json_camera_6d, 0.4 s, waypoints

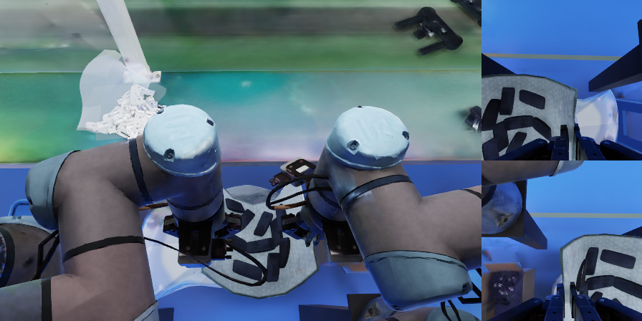R 131 144 574, 0 55 84, -100 2 -2, 8. L -63 146 570, -1 55 84, -100 1 -2, 9. Camera 727, 1 -41 -91
{"right": {"position": [0.131, 0.144, 0.574], "rotation": [0.024, 0.837, -0.546, -1.000, 0.018, -0.017], "gripper": 0.008}, "left": {"position": [-0.063, 0.146, 0.570], "rotation": [0.020, 0.836, -0.549, -1.000, 0.012, -0.018], "gripper": 0.009}}

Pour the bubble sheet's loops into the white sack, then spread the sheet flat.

{"right": {"position": [0.129, 0.151, 0.610], "rotation": [0.020, 0.720, -0.694, -1.000, 0.014, -0.015], "gripper": 0.000}, "left": {"position": [-0.063, 0.152, 0.607], "rotation": [0.023, 0.720, -0.694, -1.000, 0.015, -0.018], "gripper": 0.000}}
